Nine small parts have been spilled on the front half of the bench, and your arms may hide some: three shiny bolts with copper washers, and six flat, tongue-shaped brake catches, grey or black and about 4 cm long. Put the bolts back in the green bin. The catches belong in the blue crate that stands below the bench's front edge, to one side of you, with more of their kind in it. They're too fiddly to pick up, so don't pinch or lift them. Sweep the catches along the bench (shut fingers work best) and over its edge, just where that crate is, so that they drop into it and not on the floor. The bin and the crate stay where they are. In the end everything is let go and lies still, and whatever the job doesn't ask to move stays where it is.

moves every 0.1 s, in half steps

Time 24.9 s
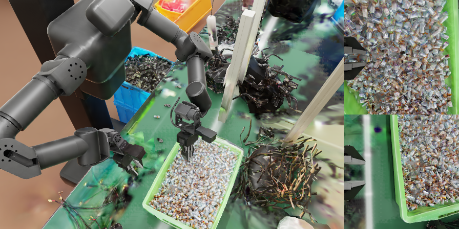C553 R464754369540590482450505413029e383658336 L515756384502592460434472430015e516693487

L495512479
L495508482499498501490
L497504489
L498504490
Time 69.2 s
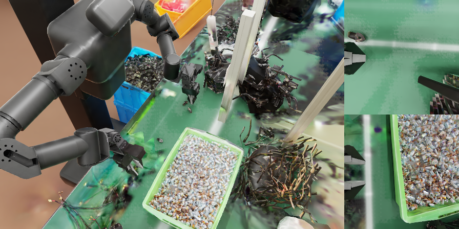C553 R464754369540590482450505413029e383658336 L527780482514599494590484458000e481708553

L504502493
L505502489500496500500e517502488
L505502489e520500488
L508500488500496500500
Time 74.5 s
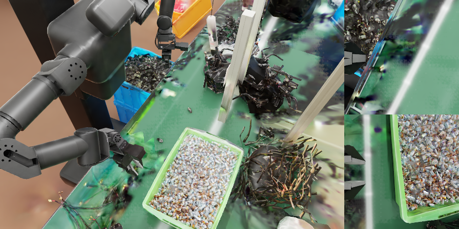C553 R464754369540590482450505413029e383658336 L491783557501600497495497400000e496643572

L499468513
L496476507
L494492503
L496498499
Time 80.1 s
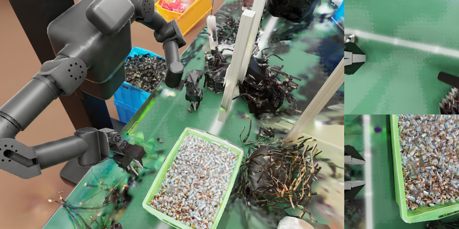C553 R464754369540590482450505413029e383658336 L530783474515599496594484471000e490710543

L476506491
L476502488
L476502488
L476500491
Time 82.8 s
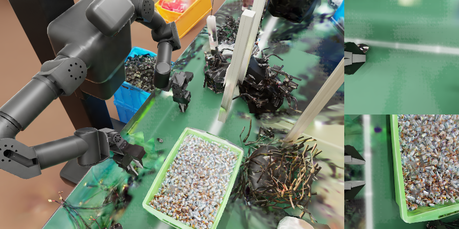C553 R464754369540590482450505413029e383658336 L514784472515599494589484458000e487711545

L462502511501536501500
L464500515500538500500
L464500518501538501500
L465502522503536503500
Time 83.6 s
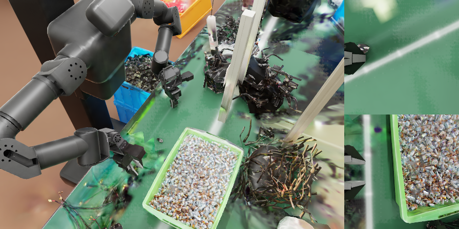C553 R464754369540590482450505413029e383658336 L501784479509599489554486417000e489696560

L477500527503536503500e499464530
L480500530501536501500
L484500532501536499500
L487500534503536500500
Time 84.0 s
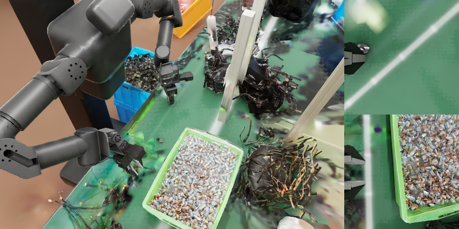C553 R464754369540590482450505413029e383658336 L497784484505599488533487407000e490689565

L487500531503538500500
L491500536503536500500
L494502538503534500500
L500502552504522498500
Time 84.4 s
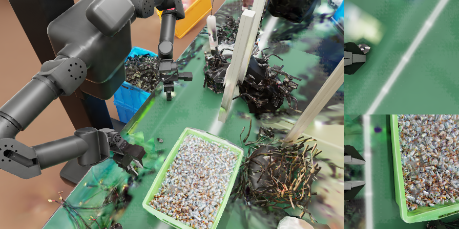C553 R464754369540590482450505413029e383658336 L494784492501599488505488401000e491680569

L500502564504510498500
L496502574
L492500575504500501500
L492500575507500501500
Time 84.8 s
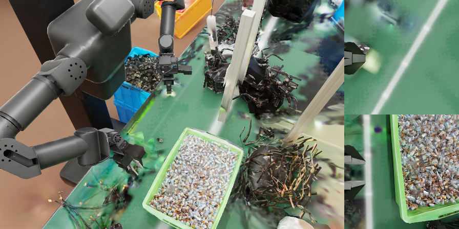C553 R464754369540590482450505413029e383658336 L494784506502600491503490400000e491669573

L492502572
L493502574504500501500
L493502579506500500500
L495502578506500500500
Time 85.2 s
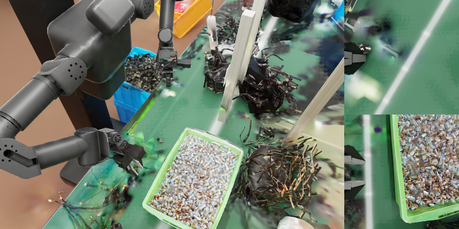C553 R464754369540590482450505413029e383658336 L493784520501600492503492400000e490660575

L495502578507500501500
L495502578506500500500
L493502577506500500500
L493502579507500501500
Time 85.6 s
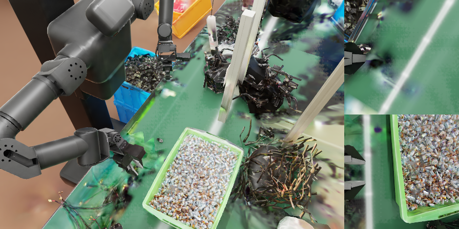C553 R464754369540590482450505413029e383658336 L492784534501600495503495400000e489652576

L495502578
L495502578506500500500
L493502574506500500500
L496500548
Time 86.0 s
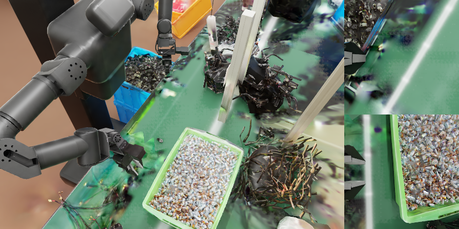C553 R464754369540590482450505413029e383658336 L491784548501600497503497400000e489647576

L497496541e508484494
L498494537503500500500e510484493
L498494540
L499496530
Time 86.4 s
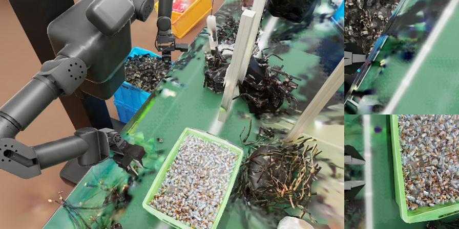C553 R464754369540590482450505413029e383658336 L491783554501600498502498400000e490644575

L502498518
L500484514
L499468516
L497476511
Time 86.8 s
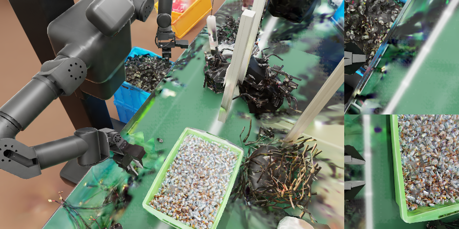C553 R464754369540590482450505413029e383658336 L491779557501600499502499400000e490640574

L497492503
hold
hold
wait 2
L500500486
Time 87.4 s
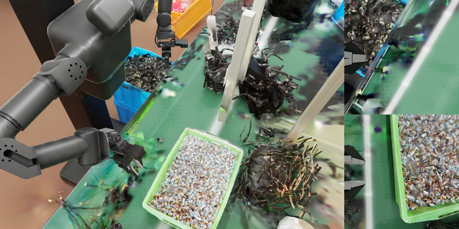C553 R464754369540590482450505413029e383658336 L490778557501600499503499400000e490639574

L499500472
L500502445
L501502429500502500500
L499502419
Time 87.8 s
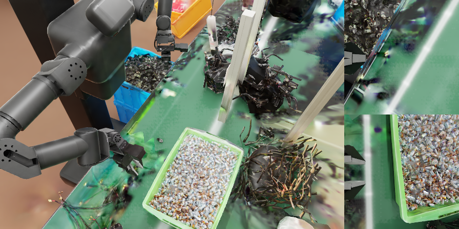C553 R464754369540590482450505413029e383658336 L490779547500600501502501400000e490642575

L499500419
L500500422
L500502422499502499500
L500502422
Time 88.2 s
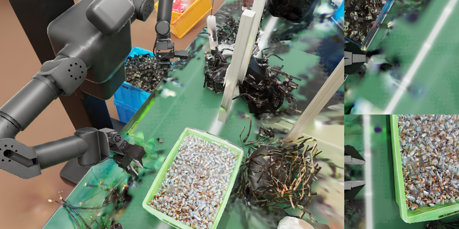C553 R464754369540590482450505413029e383658336 L489779533500600501501501400000e490650575

L499500419
L501500421496502499500
L501500421
L500500422499504499500
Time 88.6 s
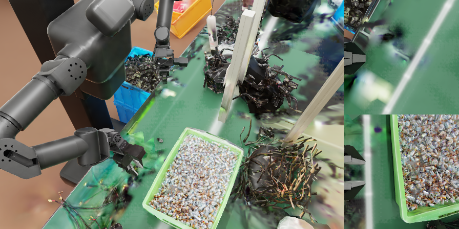C553 R464754369540590482450505413029e383658336 L488779518501600501500501400000e490661575

L501500421
L499500419
L501500421
L501500421497502500500
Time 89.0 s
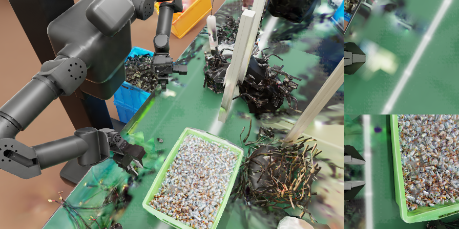C553 R464754369540590482450505413029e383658336 L487779503500600501499501400000e489675572

L502500422
L502500425
L501500424499502499500
L501502424
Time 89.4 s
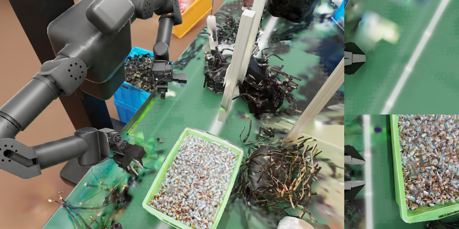C553 R464754369540590482450505413029e383658336 L486779490500600501498501400000e489687566

L502502425e488570458
L501502426499502499500e489568454
L498502426
L500502425499502499500
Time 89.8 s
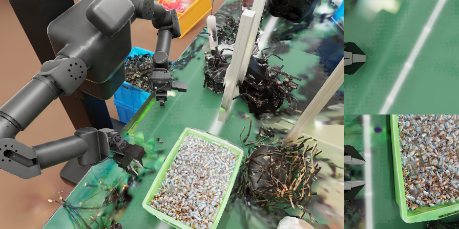C553 R464754369540590482450505413029e383658336 L486780474500600501497501400000e487702555

L500502425
L501502426
L501500426500502500500
L500500425
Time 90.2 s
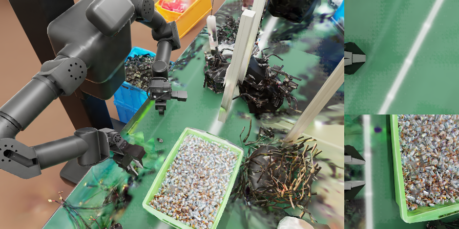C553 R464754369540590482450505413029e383658336 L485780461500600501496501400000e487711545

L500502425499502499500
L498502426e539512427
L500502428500502500500e555500422
L504500426
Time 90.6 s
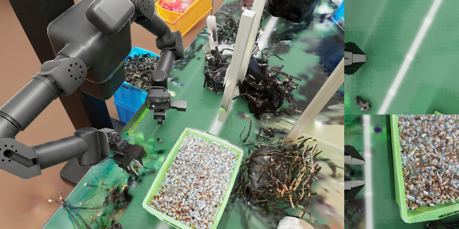C553 R464754369540590482450505413029e383658336 L484780444499600500495500400000e493715528

L504500426500504497500
L500500428e531498419
L500500428
L501500426500504497500
